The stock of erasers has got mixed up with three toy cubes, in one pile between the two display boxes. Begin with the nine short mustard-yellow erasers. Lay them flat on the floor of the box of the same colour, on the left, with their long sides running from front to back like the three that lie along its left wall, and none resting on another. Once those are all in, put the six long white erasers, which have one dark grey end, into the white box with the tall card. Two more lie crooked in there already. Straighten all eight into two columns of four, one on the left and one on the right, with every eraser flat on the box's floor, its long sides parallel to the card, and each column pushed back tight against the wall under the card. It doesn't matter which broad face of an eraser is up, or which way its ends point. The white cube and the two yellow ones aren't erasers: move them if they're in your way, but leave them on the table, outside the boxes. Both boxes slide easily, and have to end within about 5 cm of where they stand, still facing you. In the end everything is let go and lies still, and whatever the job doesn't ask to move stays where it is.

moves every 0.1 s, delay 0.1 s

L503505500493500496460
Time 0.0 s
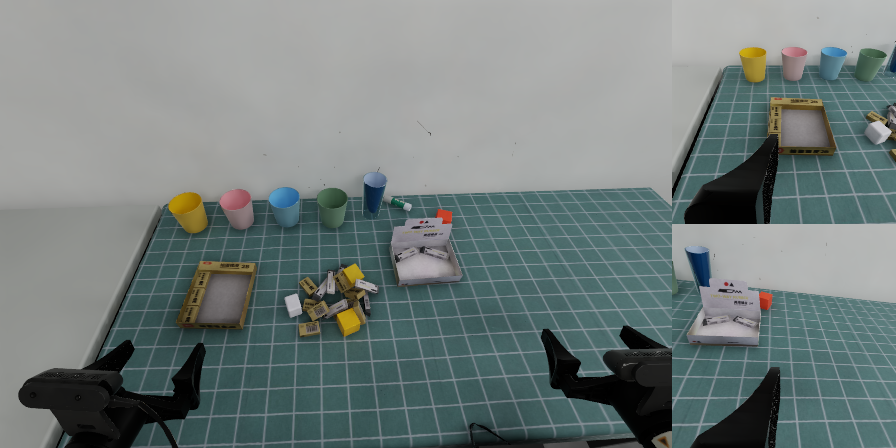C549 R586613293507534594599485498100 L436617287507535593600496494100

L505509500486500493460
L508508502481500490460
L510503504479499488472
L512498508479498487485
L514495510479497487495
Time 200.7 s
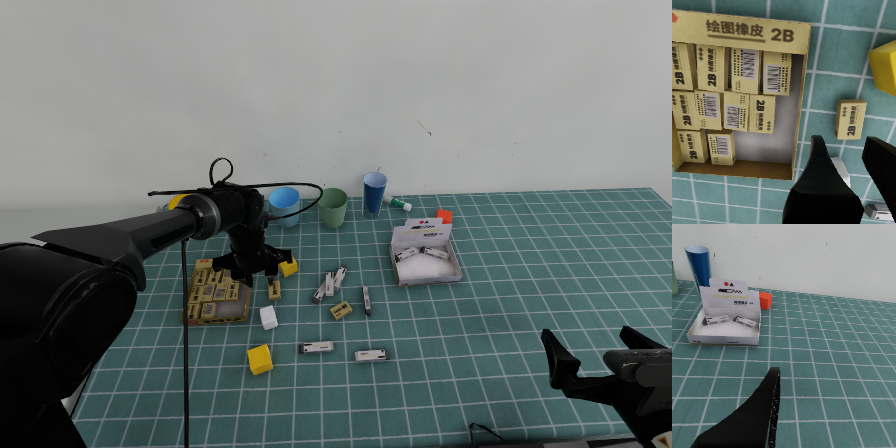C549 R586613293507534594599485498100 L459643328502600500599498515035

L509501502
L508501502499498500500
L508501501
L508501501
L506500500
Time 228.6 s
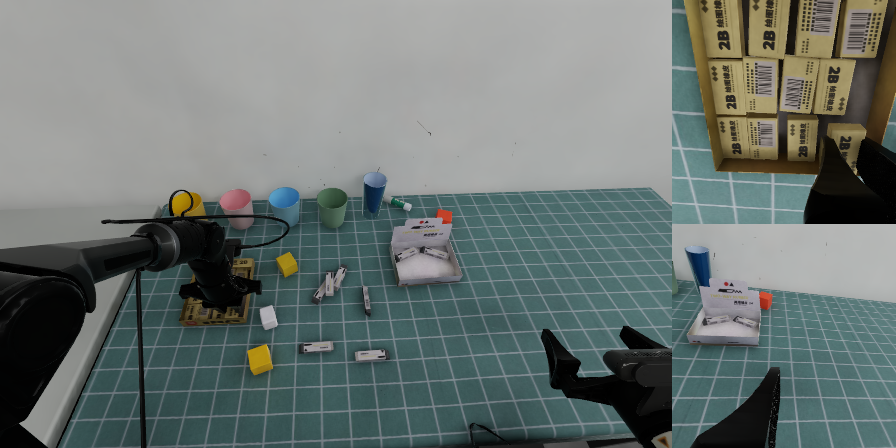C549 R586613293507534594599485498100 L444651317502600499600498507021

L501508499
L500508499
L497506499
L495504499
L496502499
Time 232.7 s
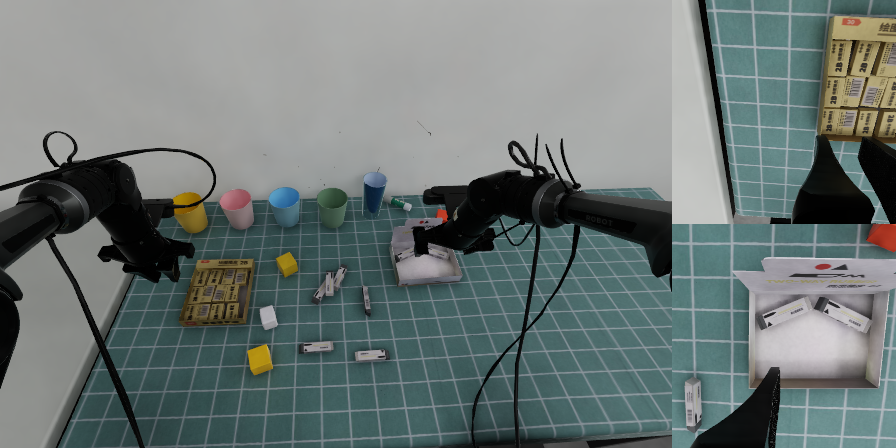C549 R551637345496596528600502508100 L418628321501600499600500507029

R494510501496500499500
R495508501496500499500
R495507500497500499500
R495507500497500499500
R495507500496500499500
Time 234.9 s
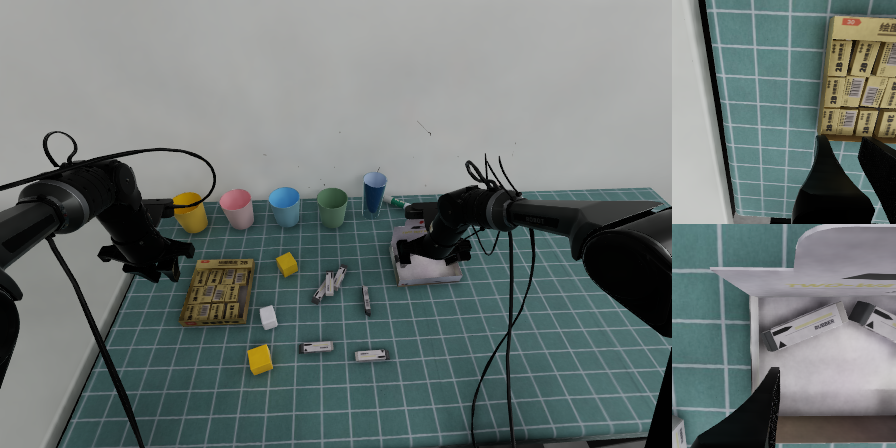C549 R547653348498598520600501508100 L418628321501600499600500507029

R501505501
R501504502
R501504507
R500503512
R500501512
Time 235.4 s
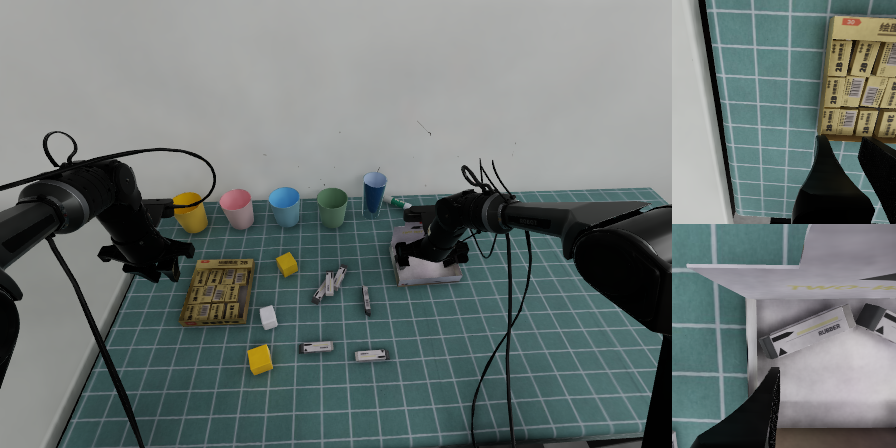C549 R547655349498598521600501508100 L418628321501600499600500507029

R501499512
R503499511
R503500511
R503500508
R502500508
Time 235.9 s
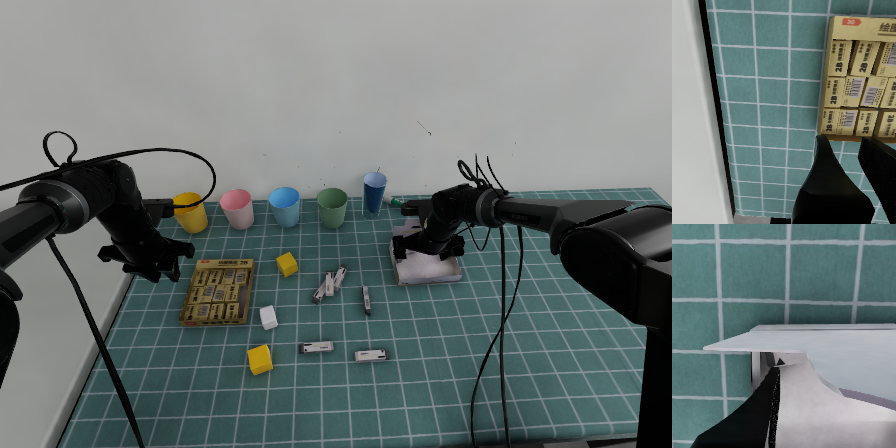C549 R546655353498598521600501507100 L418628321501600499600500507029

R502500508
R502499510
R502500507
R502500504
R502500501
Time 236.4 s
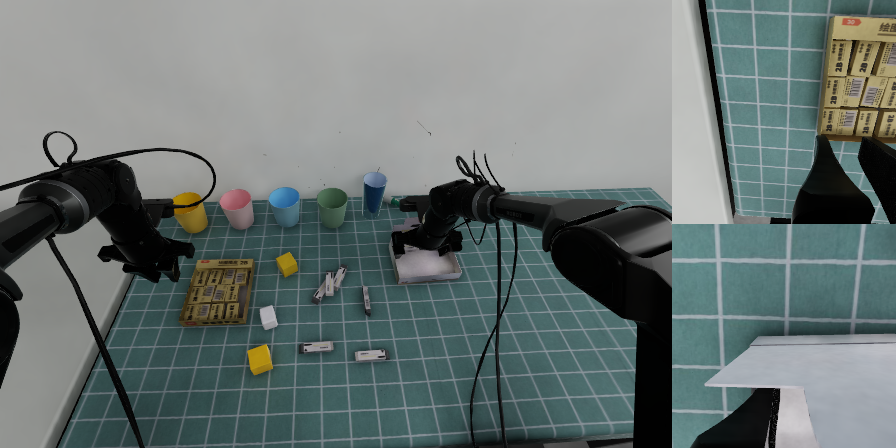C549 R546655356498598521600500508100 L418628321501600499600500507029

R502500501
R502500501
R502500501
hold
hold
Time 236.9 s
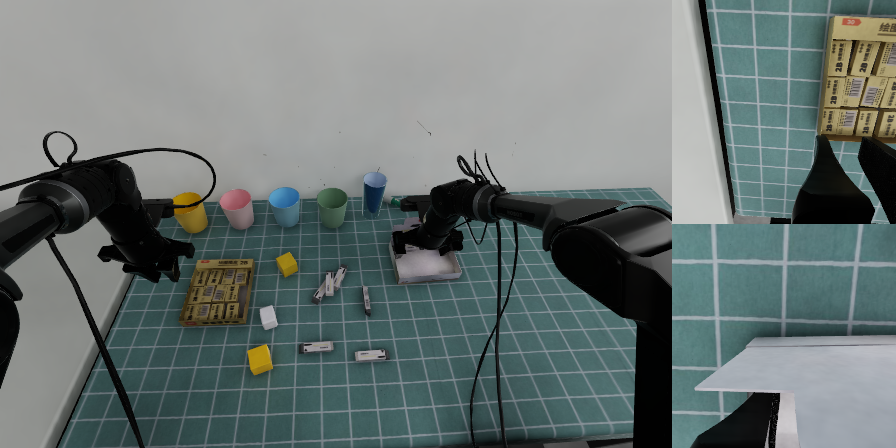C549 R547655356498598521600500508100 L418628321501600499600500507029

hold
hold
R500491496500500500460
R500483492500500500460
R499475489500500500460
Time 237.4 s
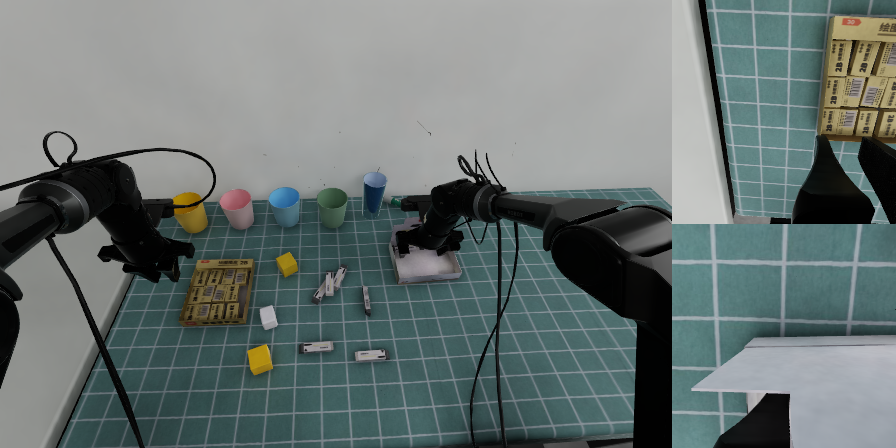C549 R547654356498598522600501508067 L418628321501600499600500507029

R498470487500500500463
R489477482499492499476
R482486478498485498491
R475494473497478497500
R471498472497476497500
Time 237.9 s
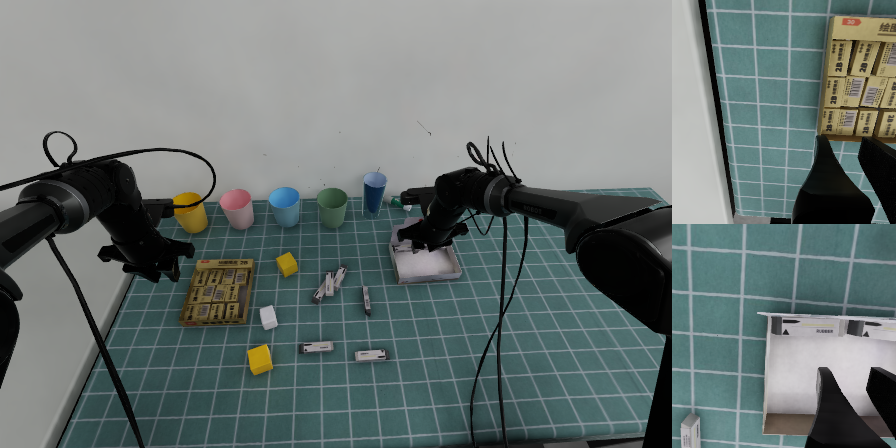C549 R544646352497598521599500517031 L418628321501600499600500507029

R471499471498476497500
R471499471498476497500
R471498472498476497500
R471498472498477497500
R471498472498477497500
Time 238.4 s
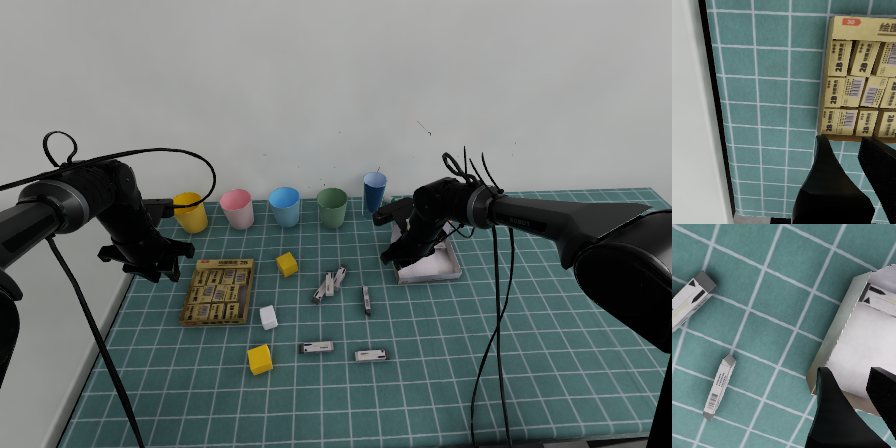C549 R533646342494598516588497548031 L418628321501600499600500507029

R472498471497477497500
R472499471497476497500
R472498471497476497500
R472498472498476497500
R471497472498476498500
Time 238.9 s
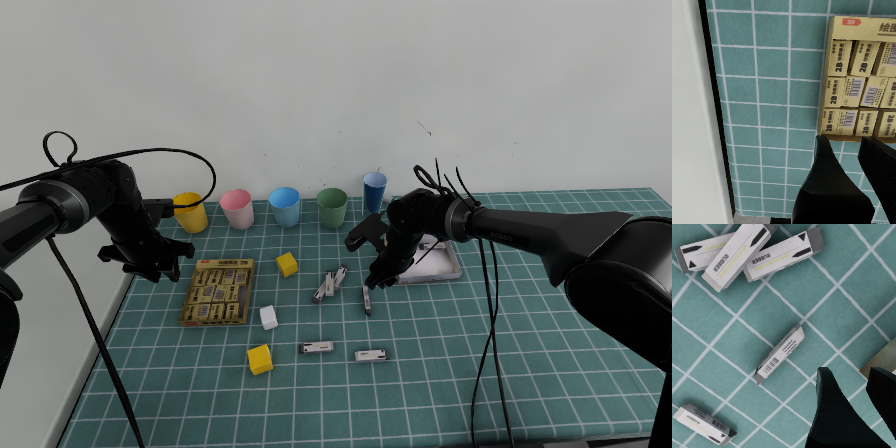C549 R522646331494599510567496574031 L418628321501600499600500507029

R471497473499476498500
R470497474498476498500
R471498474498477497500
R471499473498477497500
R472501473498477497500
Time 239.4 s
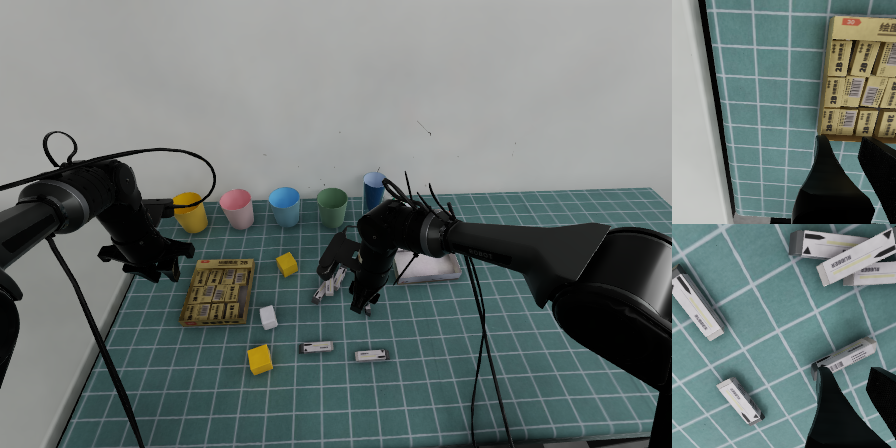C549 R511645321494600506540497592031 L418628321501600499600500507029

R472501473498476497500
R473500473498476497500
R473500473498476497500
R473500472498480497500
R475500474498485497500
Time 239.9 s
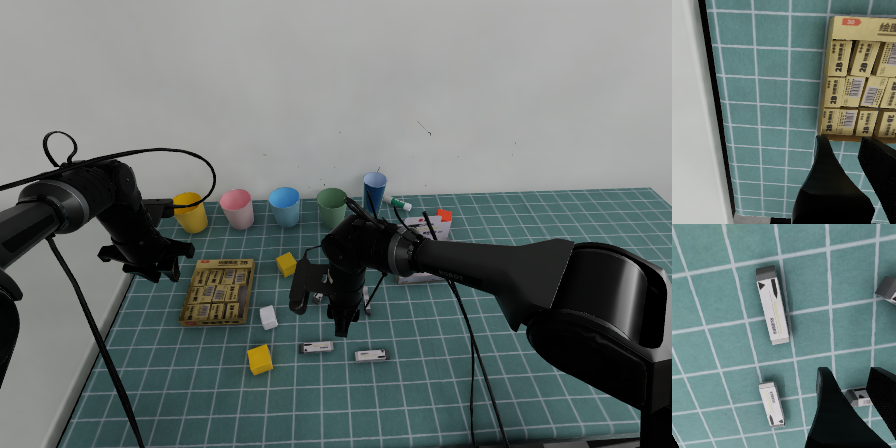C549 R500645311496600502508498600031 L418628321501600499600500507029

R478500477499490498500
R482500481499493498500
R486500485499494499500
R489500487499495499500
R491501489500496499500
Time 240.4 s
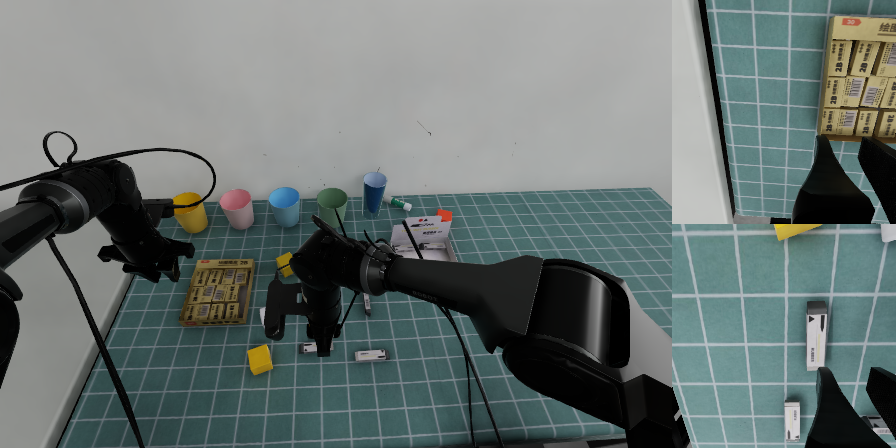C549 R491645303498600500495500600031 L418628321501600499600500507029

R494501492500497499500
R494500492
R494500492
R494500492
R493500491
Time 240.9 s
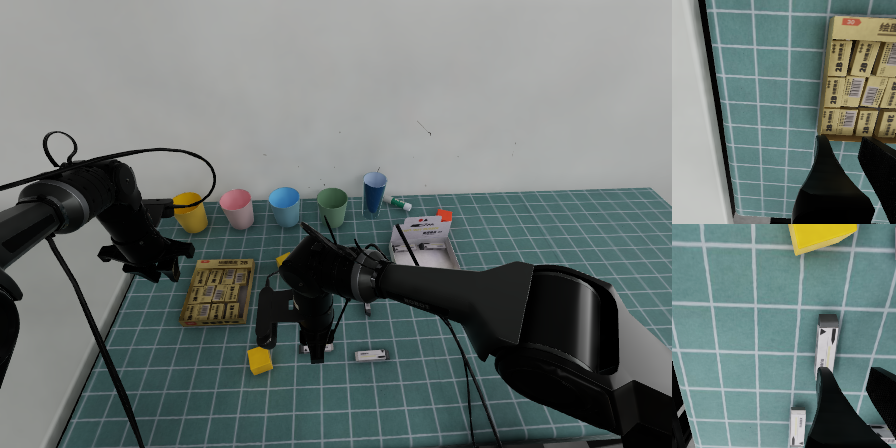C549 R488645301498600499491500600031 L418628321501600499600500507029

R496500493
R498500495
R500500497
R500500498
R500500498
R500500498
R500500498
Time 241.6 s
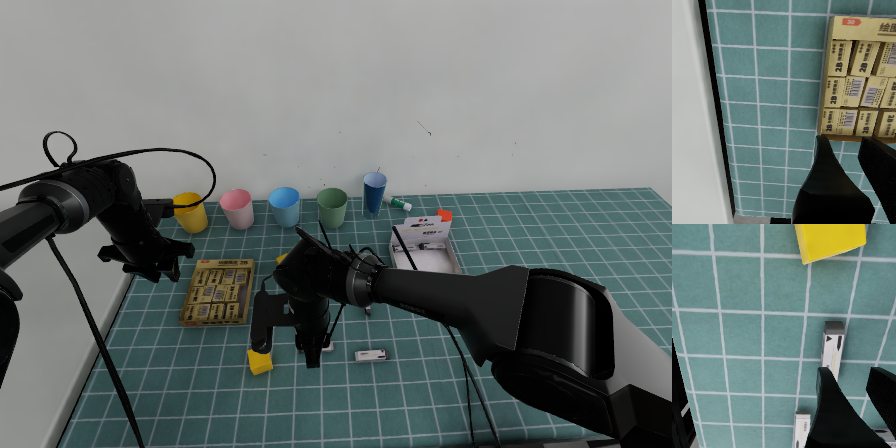C549 R487645299498600499492501600031 L418628321501600499600500507029

hold
hold
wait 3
R500509500
R501516500
R501519501
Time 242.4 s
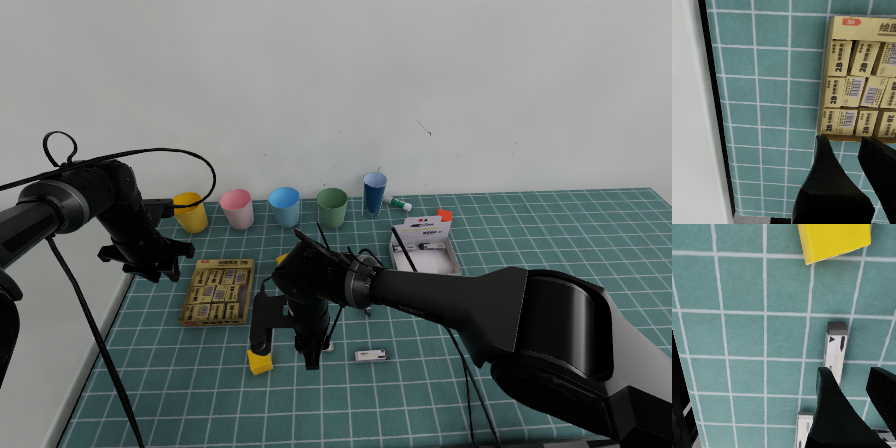C549 R487646299499600499492501600031 L418628321501600499600500507029

R501519501
R500516501
R500514502
R500513502
R501512502
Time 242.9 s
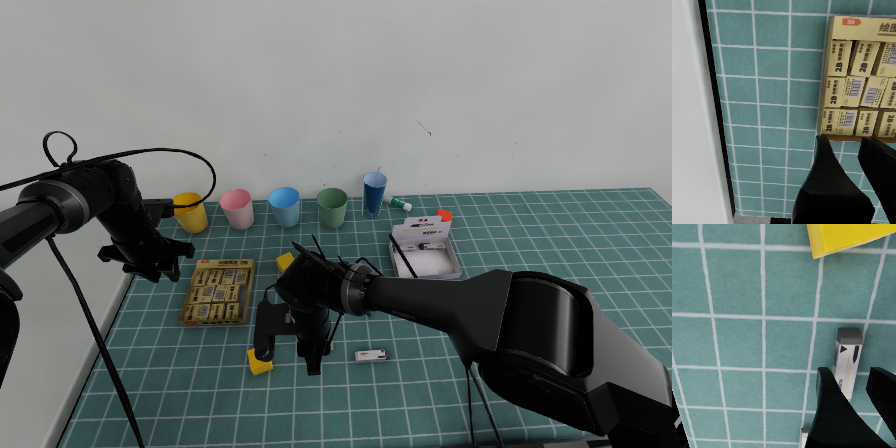C549 R488652298499600499492501600031 L418628321501600499600500507029

R501512502
R501511502
R501508502
R501505502
R501503502
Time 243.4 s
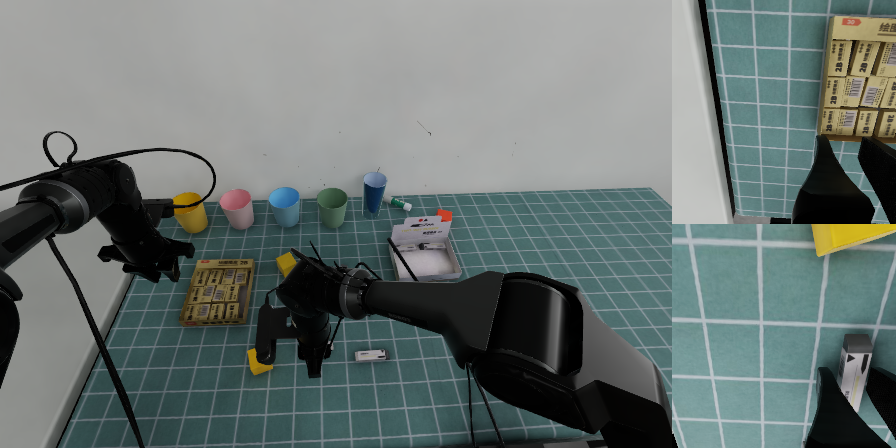C549 R488655298499600499492501600031 L418628321501600499600499507029

R501503502
R501503502
R501502501
hold
hold
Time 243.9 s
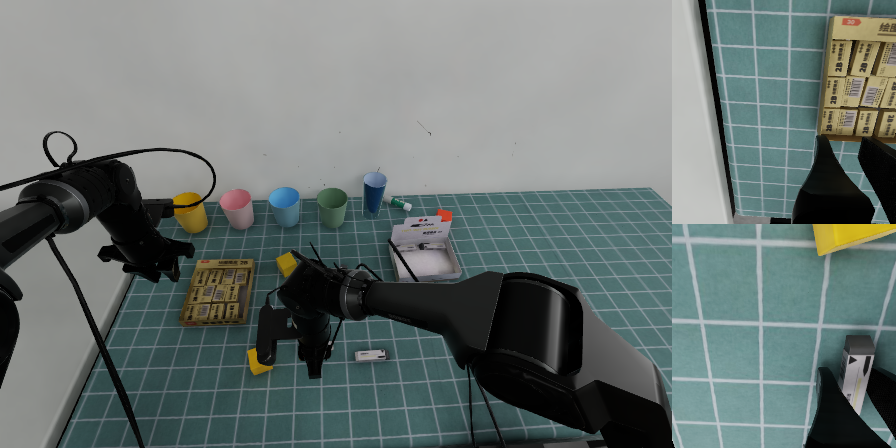C549 R488655298499600499492501600031 L418628321501600499600499507029

hold
hold
R500500500500500501478
R500500500500500501478
R499499501500499501488
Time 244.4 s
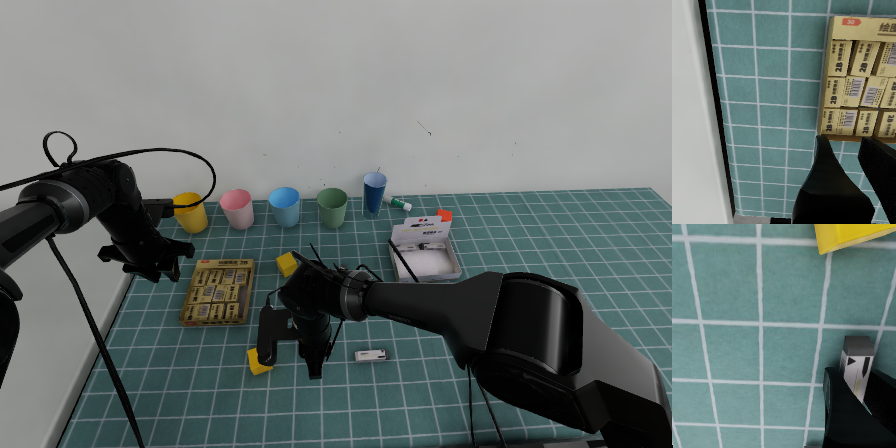C549 R488656298499600499492501600015 L418628321501600499600499507029

R500499501500500500494
R500499500500500500495
R499499500500500500495
R502489502
R505479504501500500490
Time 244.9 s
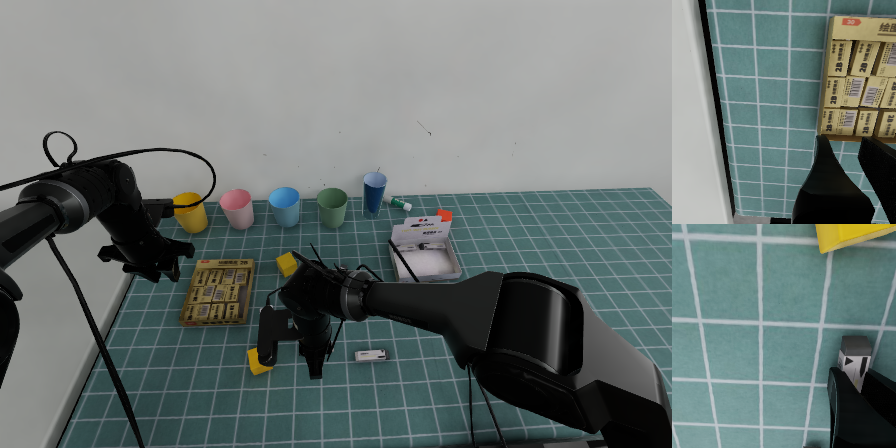C549 R488656298499600499491501600014 L418628321501600499600499507029

R518466516505500501490
R530458527509500501504
R538467532510500499500
R538479533510500499500
R529490525507500499500
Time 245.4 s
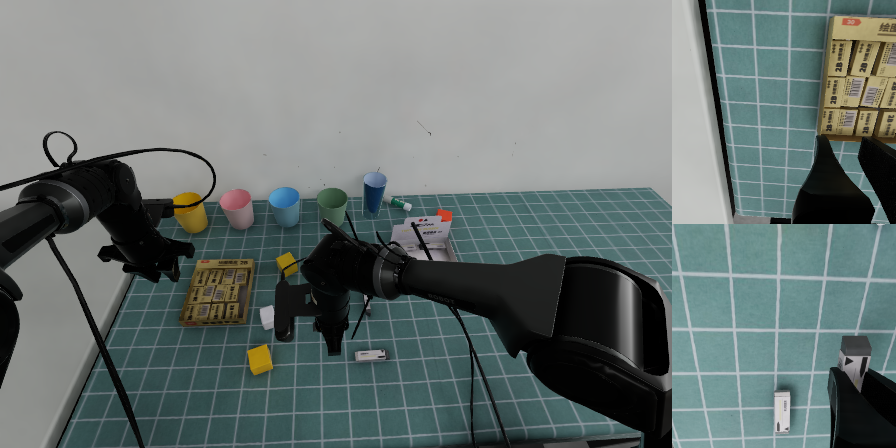C549 R498643308498600509492491599014 L418628321501600499600499507029

R527495525507500500500
R527497528508500501500
R530497531509500501500
R523497525507499501500
R523497524507499501500
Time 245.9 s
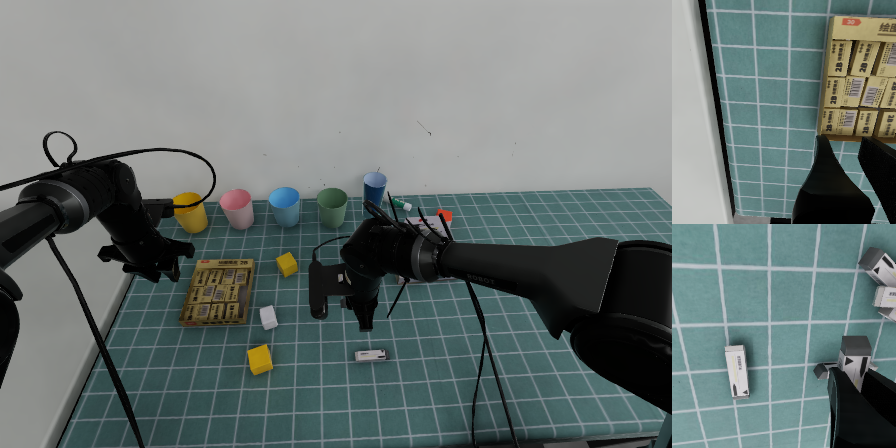C549 R510643319498598517493482598014 L418628321501600499600499507029

R525497526508499501500
R529498530509499500500
R523497525507500500500
R523497525507499500500
R526497526507499501500
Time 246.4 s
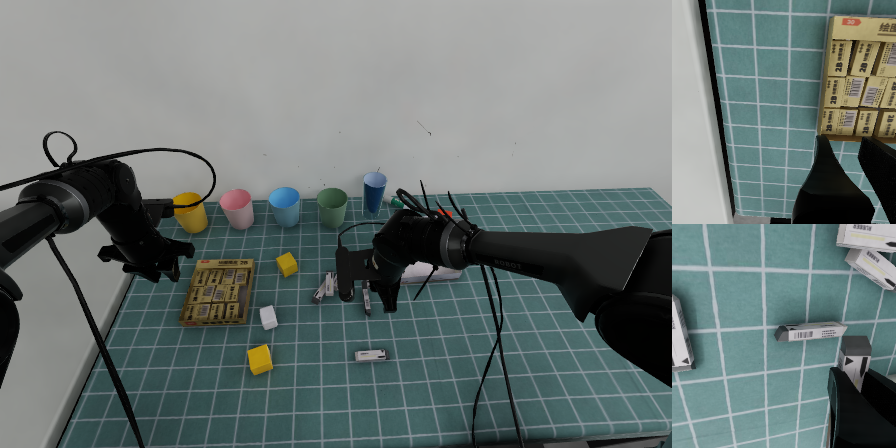C549 R520643328497597525493475597014 L418628321501600499600499507029

R530497530508499501500
R523497524507500501500
R523499524506499500500
R523500524506499500500
R522501524505499500500
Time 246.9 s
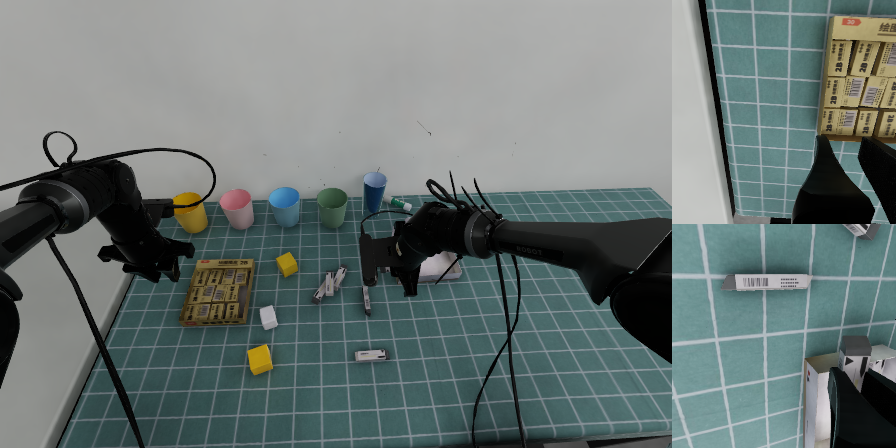C549 R530643338496594533493467594014 L418628321501600499600499507029

R521502522504500500500
R514502515503499500500
R511505512
R509506510
R508507509
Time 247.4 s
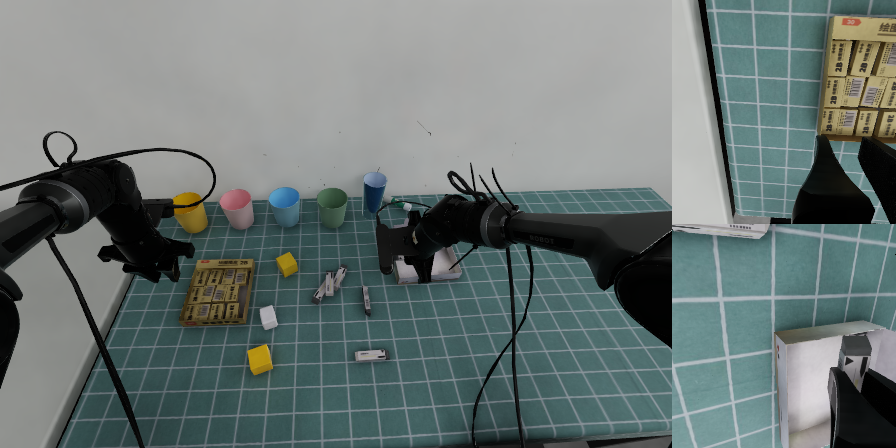C549 R538644346496593537492463592014 L418628321501600499600499507029

R507506507
R505505507
R504504508
R503503508
R503503508
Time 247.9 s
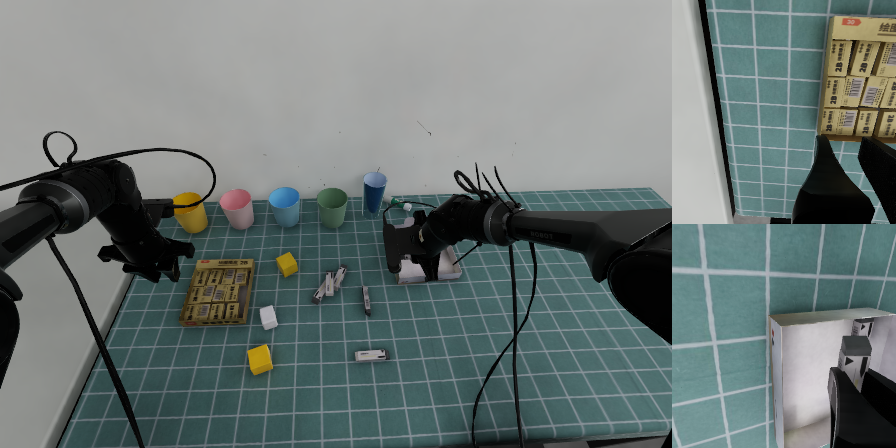C549 R542646348497593536491463593014 L418628321501600499600499507029

R500501507
R498500506
R497499505
R497499504
R497499504
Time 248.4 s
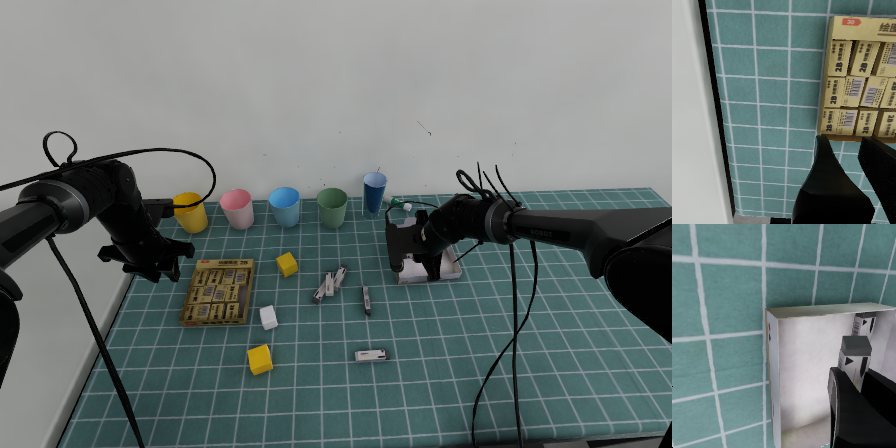C549 R543646349497593536491464593014 L418628321501600499600499507029

R497499504
R497500503
R498500502
hold
hold
hold
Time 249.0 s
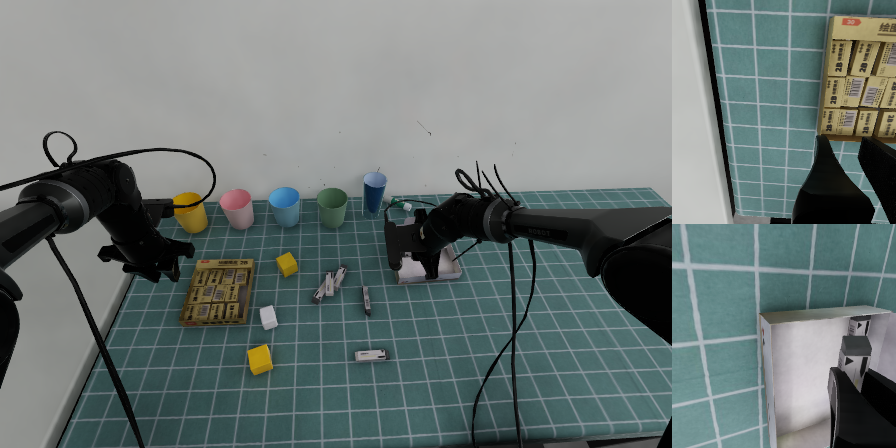C549 R542646350496593537492463592014 L418628321501600499600499507029

hold
R500500502500499500500
R500501504500497500500
R500501504500496500500
R501501503500497500500
R499503502
R498506501
R497508501
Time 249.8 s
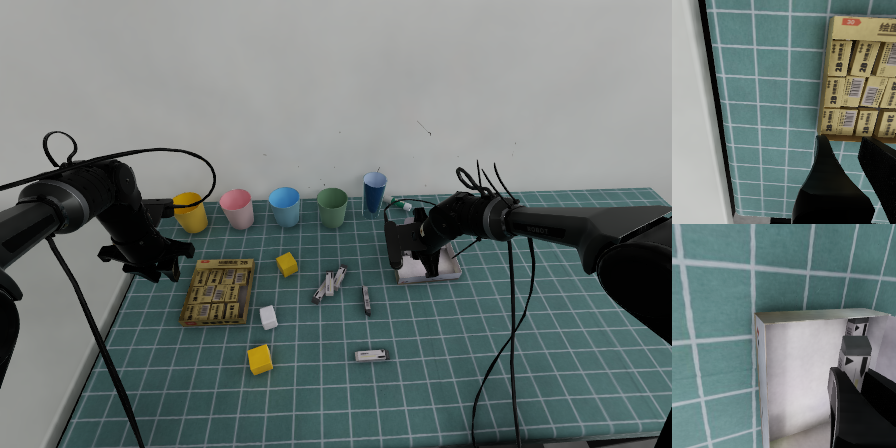C549 R542647351494593537489463592014 L418628321501600499600499507029

R496508500
R495508499
R495508499
R495508499
R496507499
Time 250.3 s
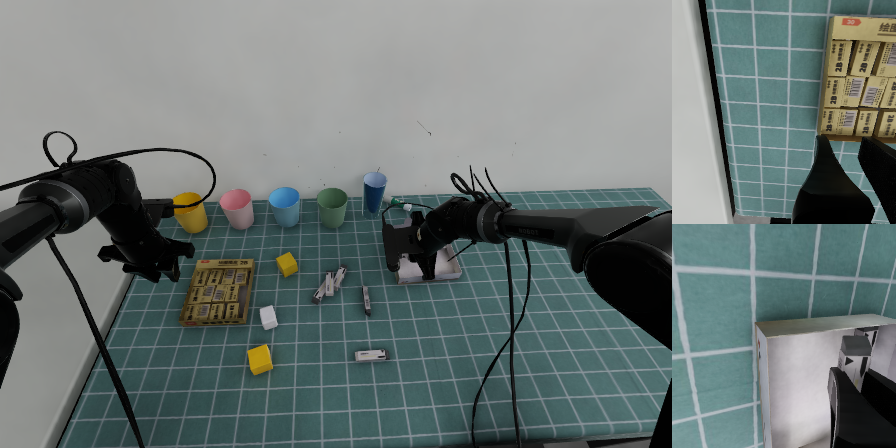C549 R541651351494593536490463592014 L418628321501600499600499507029

R497508499
R498509499
R499509499
R499509498
R500507497
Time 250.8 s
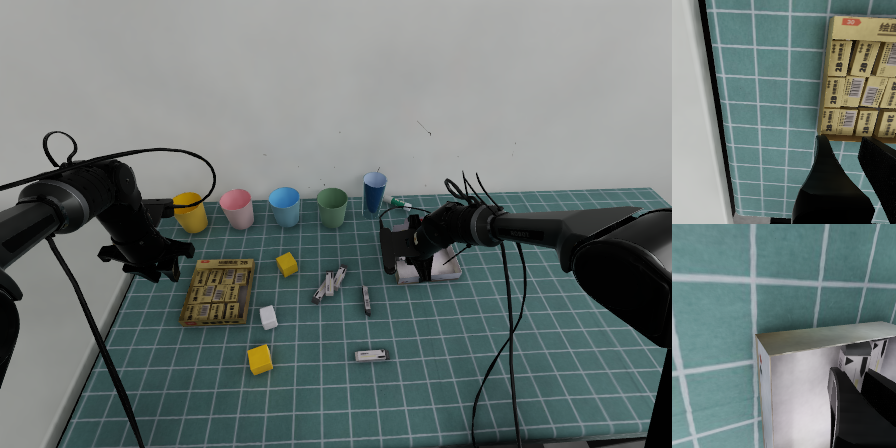C549 R540653352494593537491462592014 L418628321501600499600499507029

R500504497
R500503496
R501503496
R501503496
R501503496
R500503496
R500502497
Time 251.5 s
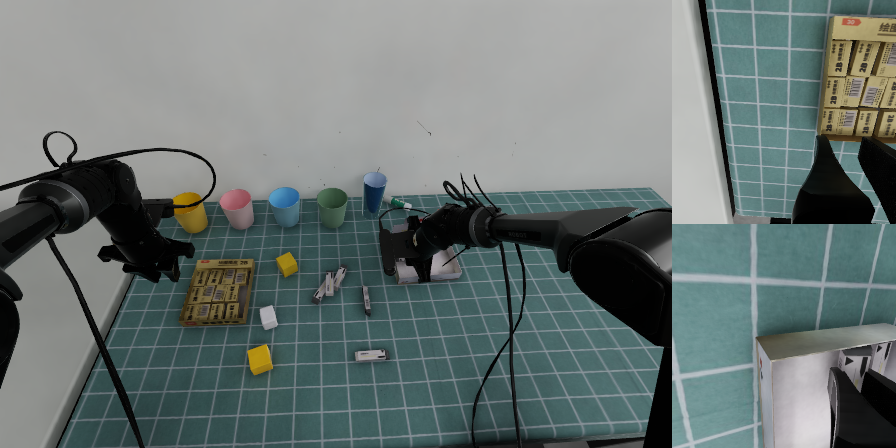C549 R540654352494593537490462592014 L418628321501600499600499507029

R500501498
hold
hold
hold
R500500500500500500514
R500500500500500500510
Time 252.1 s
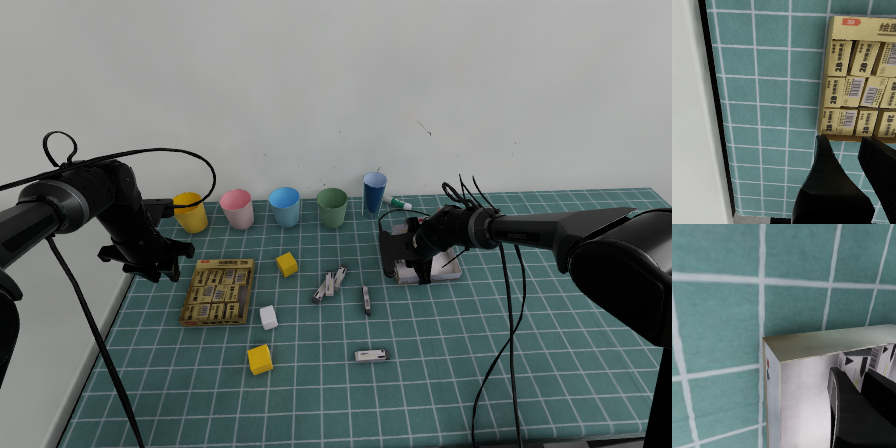C549 R540654351494593537489463592016 L418628321501600499600499507029

R500499500500501501505
R499499500500503501500
R499498505506503502500
R499497511512502502500
R499497510511501501500
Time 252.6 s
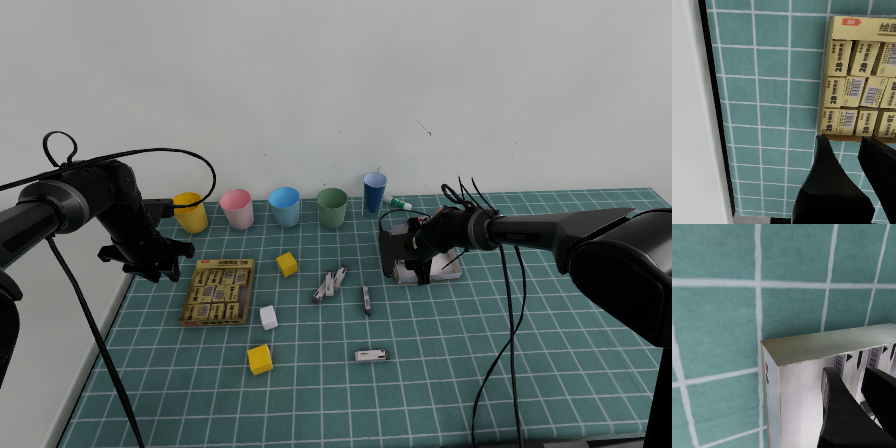C549 R540655352494592539492460591024 L418628321501600499600499507029

R498496507507500501500
R499486499
R500476493
R499471487499500500500
R498472482497500500500
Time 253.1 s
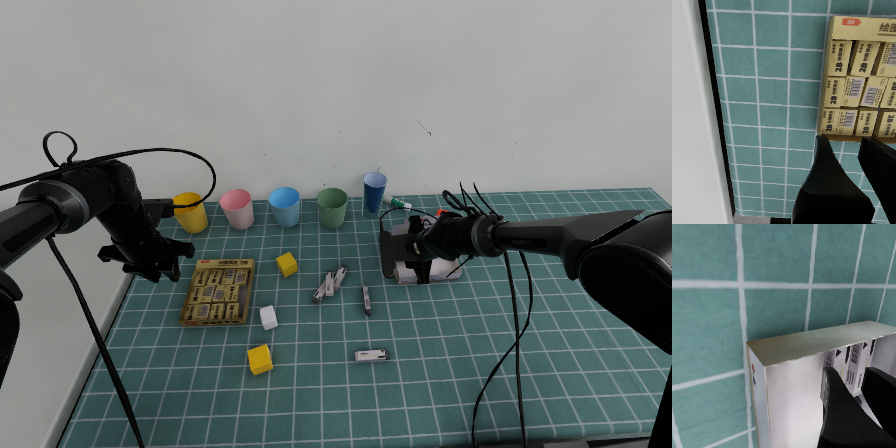C549 R539650352493588547492453588024 L418628321501600499600499507029

R493481471492500499500
R488489463488500499500
R484492457486501499500
R489495467489501499500
R489496466489501499500
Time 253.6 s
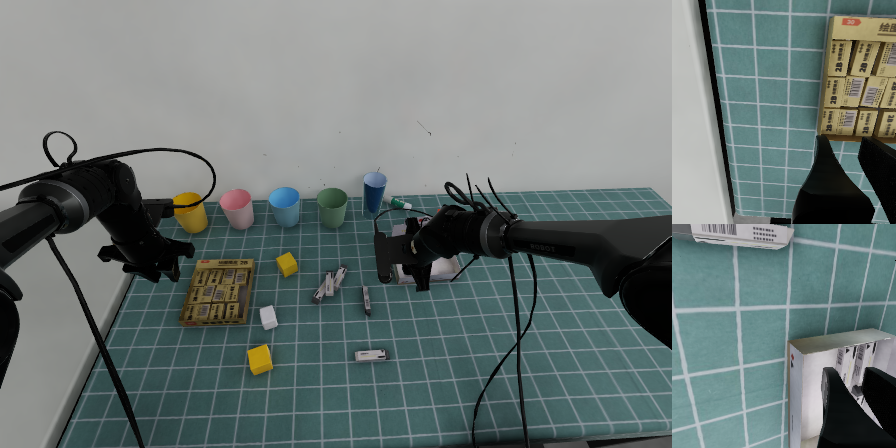C549 R535645341494593537492463592024 L418628321501600499600499507029

R487497464488500499500
R485498458486500499500
R487498466489500499500
R487497465489500499500
R486496463488500499500
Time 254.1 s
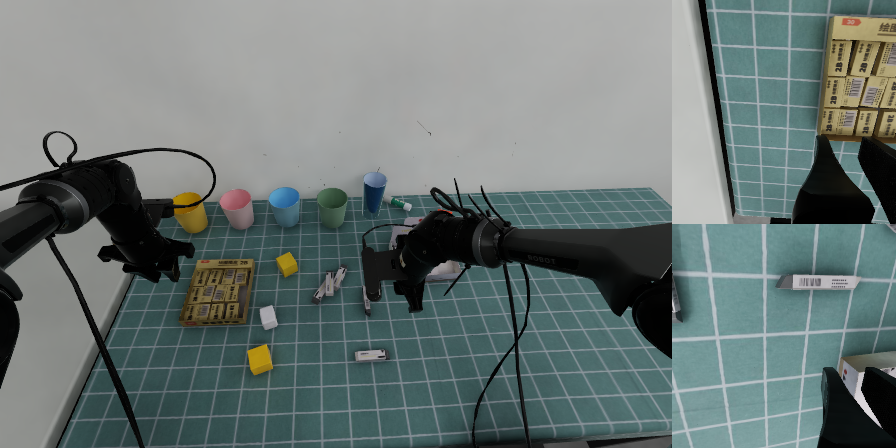C549 R530645327496597523491477597024 L418628321501600499600499507029

R483496458486500499500
R486496466488501500500
R485496468490501500500
R484496467491501500500
R483496466491501500500
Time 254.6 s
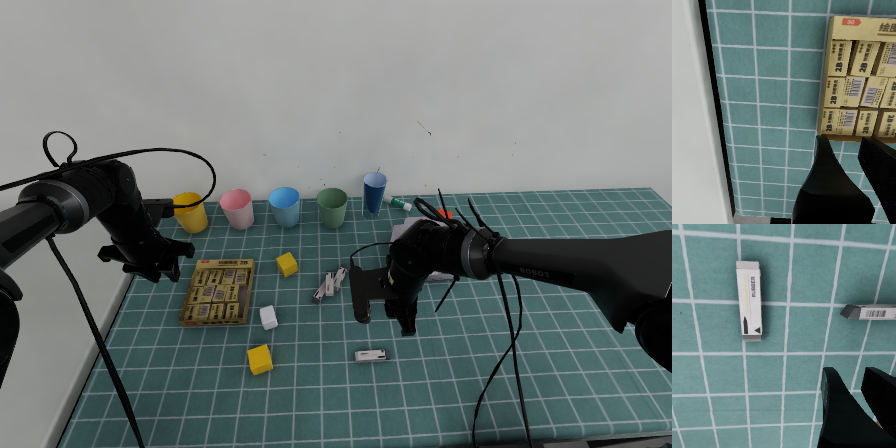C549 R524645313498600508490491599024 L418628321501600499600499507029

R484496468492501501500
R490496479494502501500
R492497483496502501500
R494498484
R494498483
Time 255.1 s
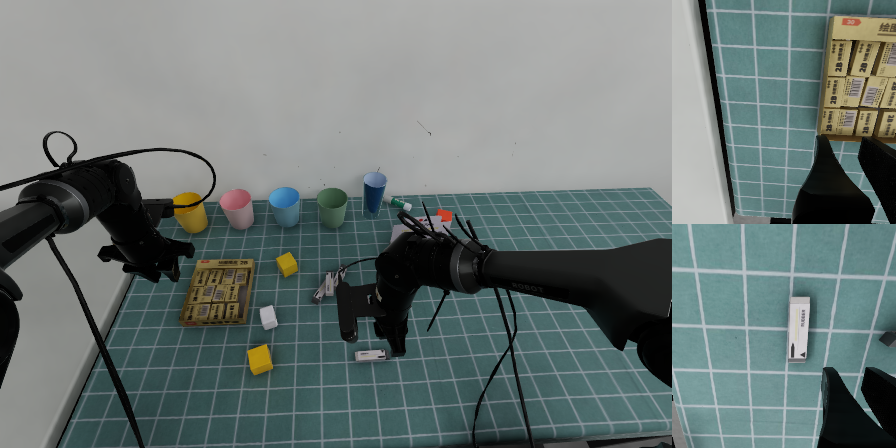C549 R519645304498600501491498600024 L418628321501600499600499507029

R495498484
R495498486
R496498488
R496498489
R496498490
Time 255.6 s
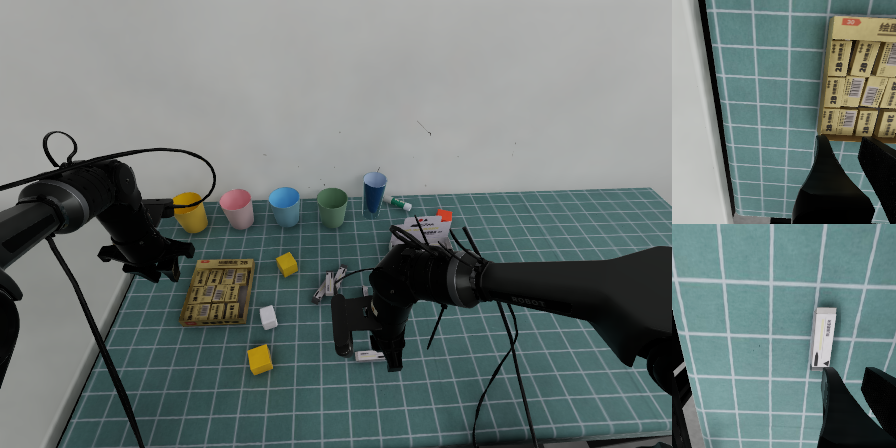C549 R518646298499600500491500600024 L418628321501600499600499507029

R495498492
R496498495
R497497497
R498497498
R499497498
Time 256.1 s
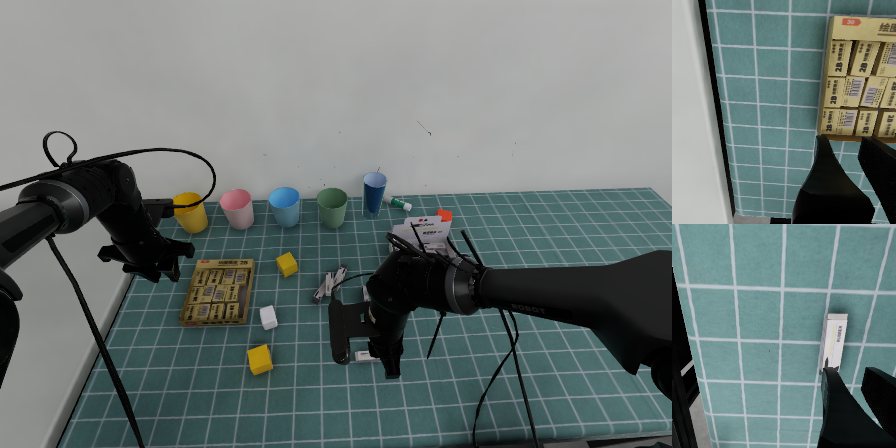C549 R517646296499600500492500600024 L418628321501600499600499507029

R499497499
R499497499
R499497499
R499498499
hold
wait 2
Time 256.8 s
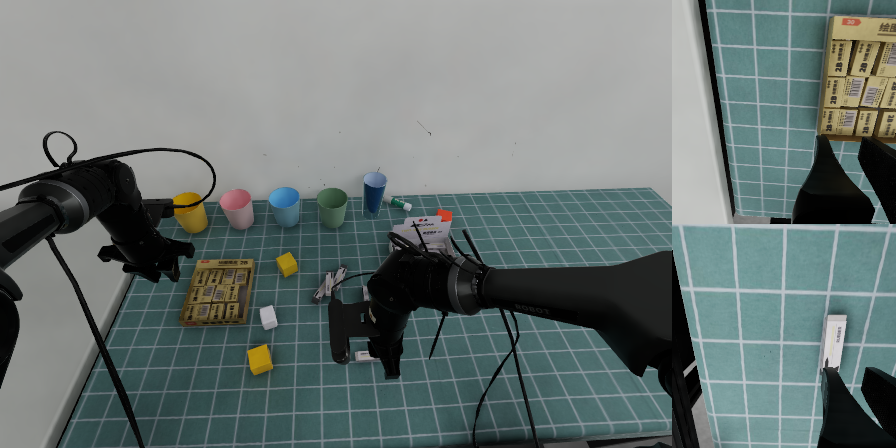C549 R517645296498600500492500600024 L418628321501600499600499507029

R499508500500500500507
R497515499500500500507
R496519500
R496520499
R497518499
R498515499
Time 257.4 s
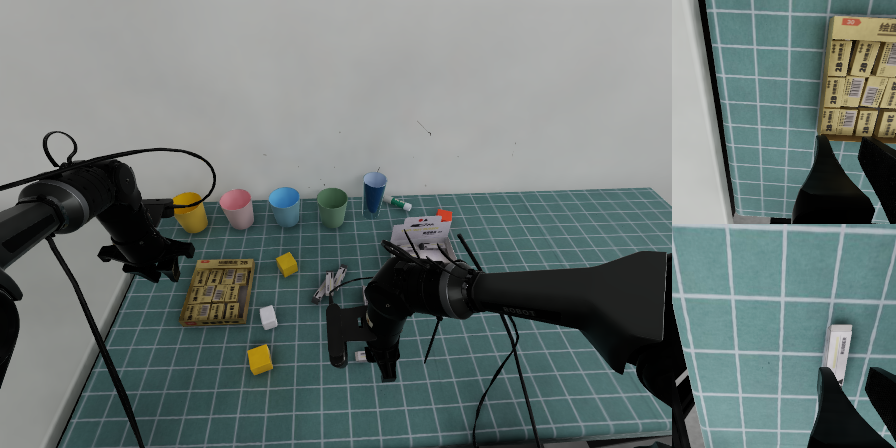C549 R515650296497600500492500600030 L418628321501600499600499507029

R498514499
R499514499
R499513499
R500511499
R500510499
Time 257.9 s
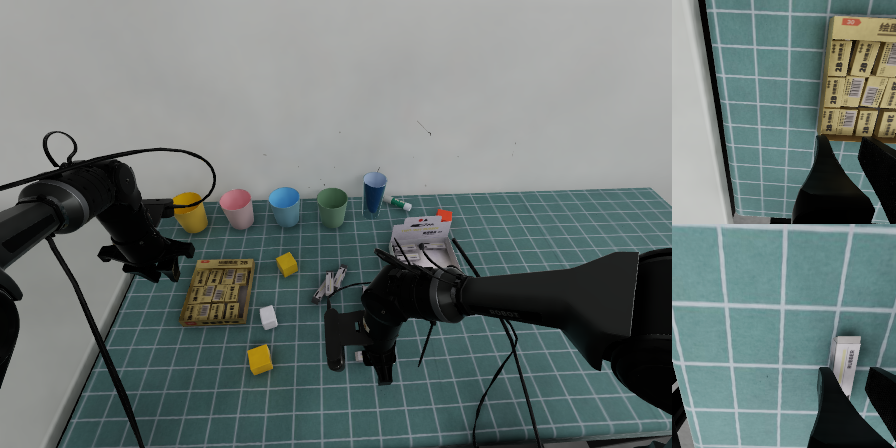C549 R515654296497600500492499600030 L418628321501600499600499507029

R500508499
R500507499
R501506499
R501505499
R501505499
R501505499
R501504499
